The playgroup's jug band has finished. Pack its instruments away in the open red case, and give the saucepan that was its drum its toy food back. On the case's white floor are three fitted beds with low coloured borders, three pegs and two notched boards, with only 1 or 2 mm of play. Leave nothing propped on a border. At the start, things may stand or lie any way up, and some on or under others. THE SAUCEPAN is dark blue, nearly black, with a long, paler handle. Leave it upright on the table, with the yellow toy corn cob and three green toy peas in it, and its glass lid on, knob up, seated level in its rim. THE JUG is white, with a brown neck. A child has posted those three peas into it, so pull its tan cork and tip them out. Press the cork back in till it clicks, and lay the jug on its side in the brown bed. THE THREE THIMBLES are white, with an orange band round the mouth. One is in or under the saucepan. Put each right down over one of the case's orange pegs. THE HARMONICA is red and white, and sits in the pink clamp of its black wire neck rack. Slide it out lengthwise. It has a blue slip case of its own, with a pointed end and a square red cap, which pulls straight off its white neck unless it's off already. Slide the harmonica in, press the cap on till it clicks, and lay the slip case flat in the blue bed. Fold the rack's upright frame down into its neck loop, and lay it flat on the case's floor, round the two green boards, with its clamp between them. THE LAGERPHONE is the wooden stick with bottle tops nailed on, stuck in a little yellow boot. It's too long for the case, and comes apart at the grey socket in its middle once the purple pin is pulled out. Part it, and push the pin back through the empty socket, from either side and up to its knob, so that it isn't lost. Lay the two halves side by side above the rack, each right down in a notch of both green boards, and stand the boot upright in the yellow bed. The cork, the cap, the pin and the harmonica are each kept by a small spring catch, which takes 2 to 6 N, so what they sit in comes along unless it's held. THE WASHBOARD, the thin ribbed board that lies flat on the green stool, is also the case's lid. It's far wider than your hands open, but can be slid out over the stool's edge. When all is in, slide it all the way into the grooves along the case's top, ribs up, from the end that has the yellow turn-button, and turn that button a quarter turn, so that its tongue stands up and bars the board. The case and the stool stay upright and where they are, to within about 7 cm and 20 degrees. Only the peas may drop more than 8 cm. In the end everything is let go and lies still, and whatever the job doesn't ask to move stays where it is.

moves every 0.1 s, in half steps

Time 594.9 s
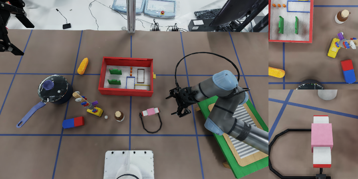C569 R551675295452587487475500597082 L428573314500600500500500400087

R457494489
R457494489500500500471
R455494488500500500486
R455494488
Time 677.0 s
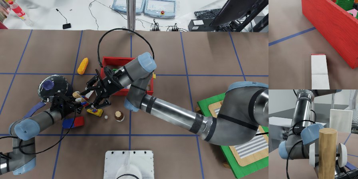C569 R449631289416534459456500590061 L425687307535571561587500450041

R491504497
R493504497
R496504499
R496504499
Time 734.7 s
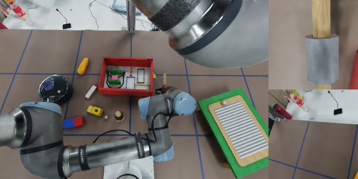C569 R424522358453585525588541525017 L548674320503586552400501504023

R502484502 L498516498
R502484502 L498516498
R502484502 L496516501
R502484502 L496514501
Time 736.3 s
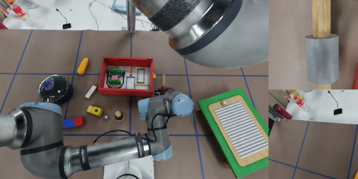C569 R424522358453585525588541525017 L547678320503586552400501505023

R502484502 L500506498
R502484502 L500504498
R502484502
R502484502
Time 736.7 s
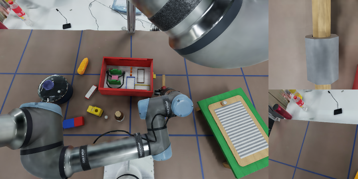C569 R424522358453585525588541525017 L547679320503586552400501504023

R502484502
R502484502
R502484502
R502484502
R502484502
R502484502
R502484502
R502484502 L500494512
R502484502 L500492524
R502484502 L499490527
R502484502 L499488539
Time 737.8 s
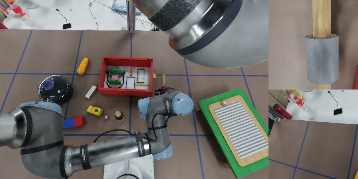C569 R424522358453585525588541525017 L548678322503586552400501504023

R502484502 L498488543
R502484502 L499488539
R502484502 L499488541
R502484502 L499488541
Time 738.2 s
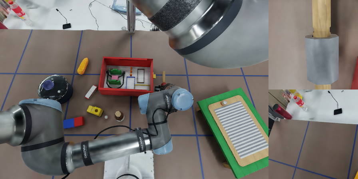C569 R424522358453585525588541525017 L548677326503586552400501504023

R502484502 L499488539
R502484502 L497480531
R502484502 L498470525
R502484502 L497462517
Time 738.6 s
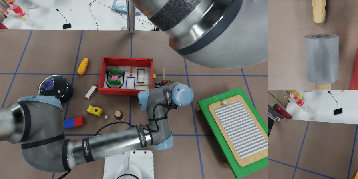C569 R424522358453585525588541525017 L548675329503586552400501504023

R502484502 L498460513
R502484502 L499454508
R502484502 L499452506
R502484502 L499450506
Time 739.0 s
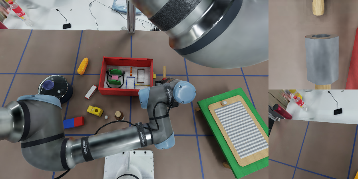C569 R424522358453585525588541525017 L548670330503586552400501504023

R502484502 L499448506
R502484502 L499458504
R502484502 L499470504
R502484502 L499482504
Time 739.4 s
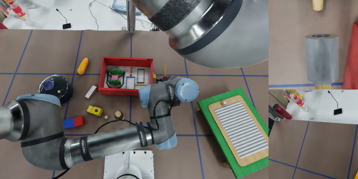C569 R424522358453585525588541525017 L548665330503586552400501504023

R502484502 L499490504
R502484502 L499494504
R502484502 L499496504
R502484502
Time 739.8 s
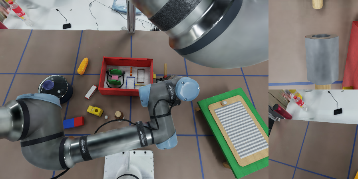C569 R424522358453585525588541525017 L547664331503586552400501504023

R502484502
R502484502
R502484502
R502484502
R502484502
R502484502
R502484502
R502484502 L498502500501498496490
R502484502 L493504505506494487490
R502484502 L484504513512490474490
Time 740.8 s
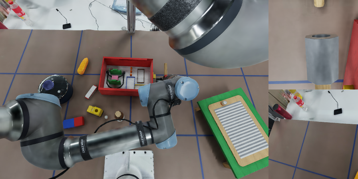C569 R424522358453585525588541525017 L547664331504585552400503504023

R502484502 L469502520517482456490
R502484502 L451494523522476439490
R502484502 L431478522525470422490
R502484502 L406456519524464406490
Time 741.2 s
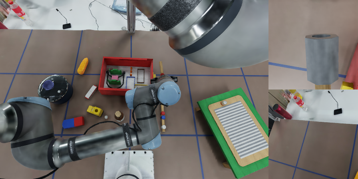C569 R424522358453585525588541525017 L543663334518578560403526496023

R502484502 L380430511524462394490
R502484502 L354402504520460385490
R502484502 L332376491517460377490
R502484502 L314354482512464376490
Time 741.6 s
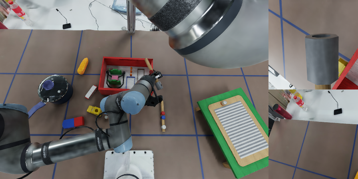C569 R424522358453585525588541525017 L527653336539558572427567486023

R502484502 L302340474509466379490
R502484502 L346374477504476410490
R502484502 L349376474501480416490
R502484502 L361384474501484425490
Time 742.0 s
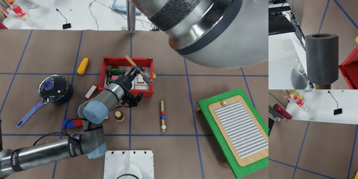C569 R424522358453585525588541525017 L509638334550538578460590482023

R502484502 L371394474500486433490
R502484502 L395414478499490447490
R502484502 L428440482500494464490
R502484502 L455464490498496478490
